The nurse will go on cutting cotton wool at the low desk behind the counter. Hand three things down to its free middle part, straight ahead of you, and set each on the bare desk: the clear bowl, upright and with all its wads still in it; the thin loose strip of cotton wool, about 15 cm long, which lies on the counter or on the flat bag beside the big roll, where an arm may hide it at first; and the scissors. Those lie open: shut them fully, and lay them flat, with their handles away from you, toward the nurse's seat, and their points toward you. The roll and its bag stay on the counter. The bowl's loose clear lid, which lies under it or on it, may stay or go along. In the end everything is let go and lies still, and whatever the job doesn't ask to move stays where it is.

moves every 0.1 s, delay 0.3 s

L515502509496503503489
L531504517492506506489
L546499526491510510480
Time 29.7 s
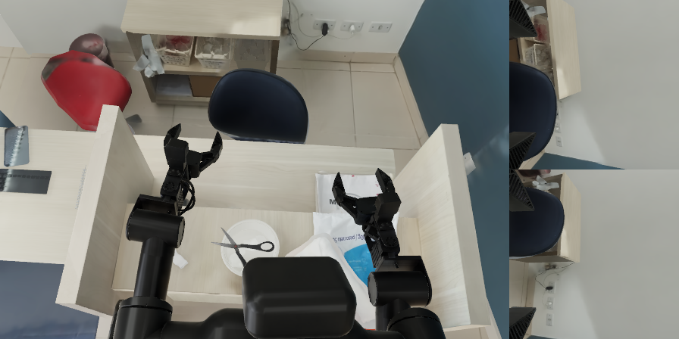C565 R574759373488524596599503511103e580753226 L468761406522525594597500477103e442757262

L552498529489513513485e492479569
L551497525488516516480e489470573
L543495520488518519486
L533496509489519519480
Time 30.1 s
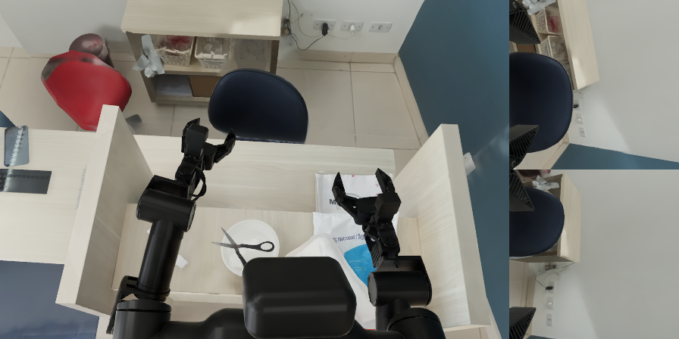C565 R574759373488524596599503511103e580753226 L482766411528541587594507467089e442754276

L524495501491520520485
L509499489491520520480
L500499480492521520486
L490501473492521520491
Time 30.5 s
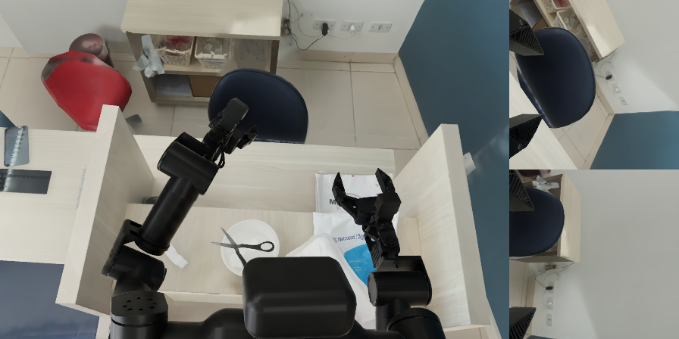C565 R574759373488524596599503511103e580753226 L500769413535564568578520441067e439741301

L486501468492522519500
L480499465492523518500
L476499463492523517500
L470498461493522516500
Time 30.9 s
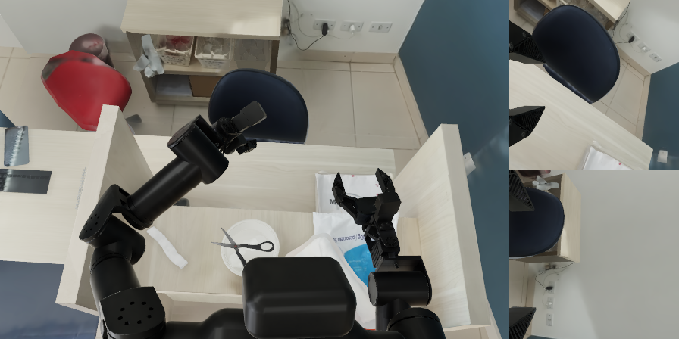C565 R574759373488524596599503511103e580753226 L501772402534582546548527417052e429724313

L467498459493522515500
L463498457493520514500
L460497455493519513500
L459497454493519512500
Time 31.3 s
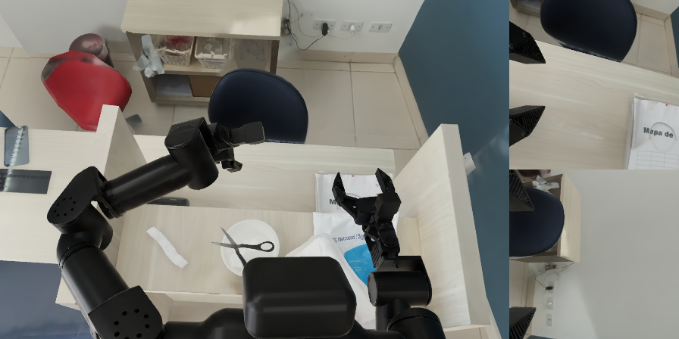C565 R574759373488524596599503511103e580753226 L492773384526593525511522403051e417708315

L458498454493518511500
L459499452494519509500
L460500450495519508500
L461502449497519506500
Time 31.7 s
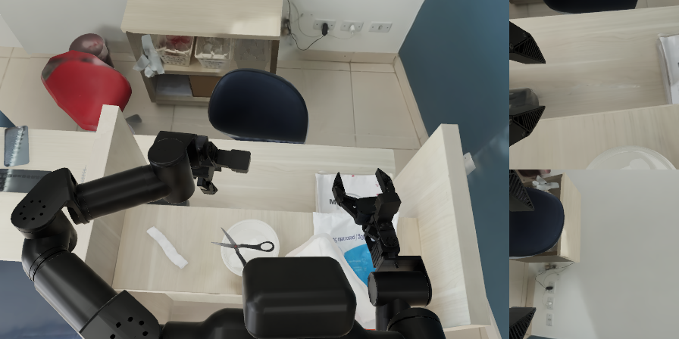C565 R574759373488524596599503511103e580753226 L479773368515598510483513402051e406698310

L464504448498520505500
L465509448499520504500
L468512449500520503500
L474520458499515502500
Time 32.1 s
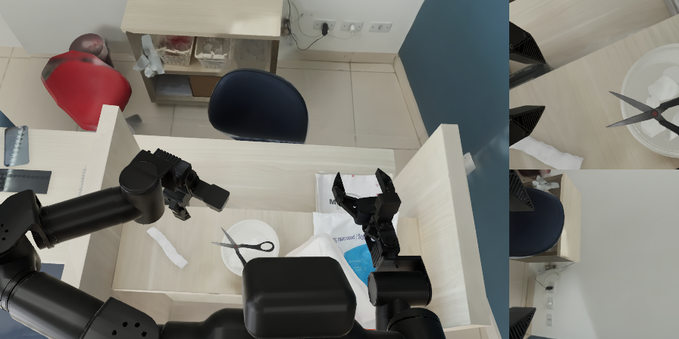C565 R574759373488524596599503511103e580753226 L461773346504600501450503413051e393692294

L480526467499510501500
L489525480499505501500
L494522487498502501500
L498513494
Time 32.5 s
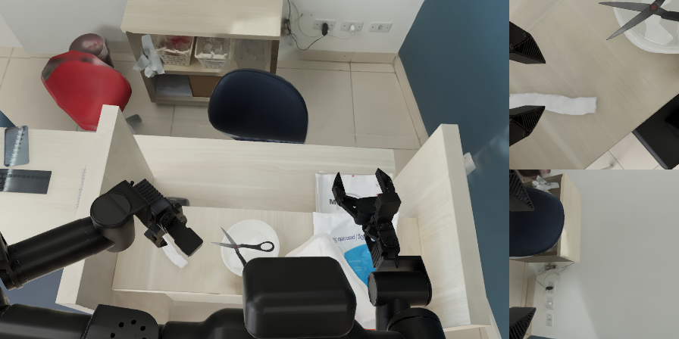C565 R574759373488524596599503511103e580753226 L450779329501600501429501429051e385690277

L500506497
L500502499
hold
hold
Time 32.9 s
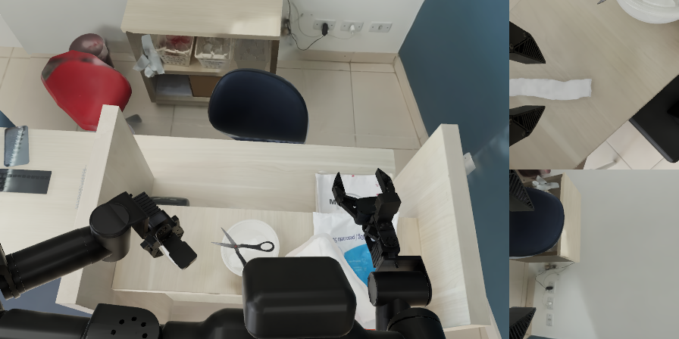C565 R574759373488524596599503511103e580753226 L447786325500600500427500432051e385691274

hold
L498502498
L497504496
L496504496
L498505497
L499507499
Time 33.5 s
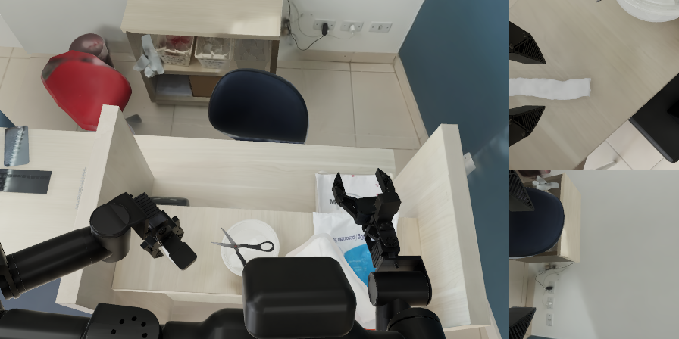C565 R574759373488524596599503511103e580753226 L447786325500600500427500432051e385691274

L500506499
L500505500
L501506500
L501505500
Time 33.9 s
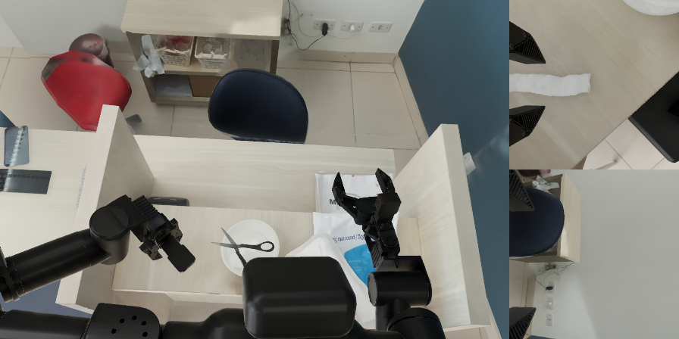C565 R574759373488524596599503511103e580753226 L446788324500600500427500432051e384691273

L501506499
L500507500
L500506499
L500505499
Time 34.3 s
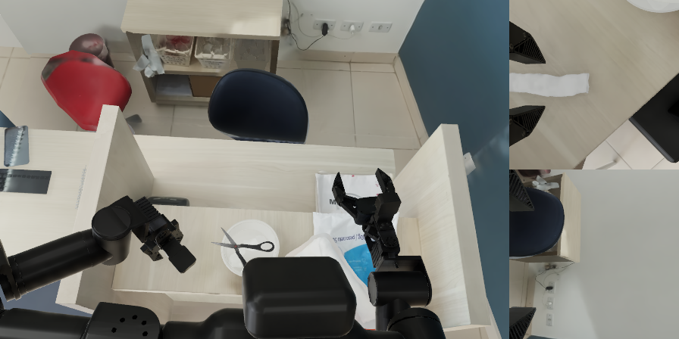C565 R574759373488524596599503511103e580753226 L446790324500600500427500432051e385692274

L500507500
L500506500
L501505499
L501506500
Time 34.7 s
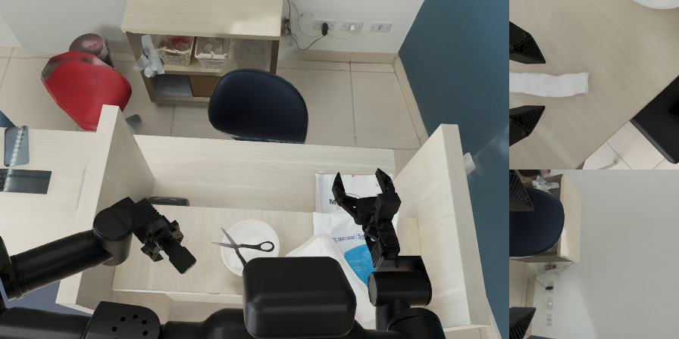C565 R574759373488524596599503511103e580753226 L446793324500600500427500432051e385692275

L500505500
L500506500
L500500500
L500500500
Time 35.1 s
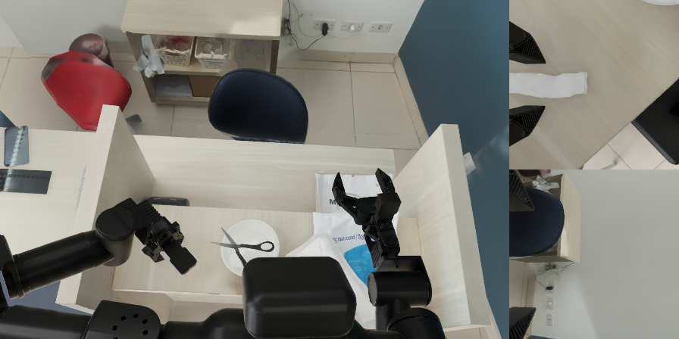C565 R574759373488524596599503511103e580753226 L446795324500600500427500432051e385693276

L500500499
L499499499
hold
L500497499500500500483
L500495500500500500483
L500495500500500500470
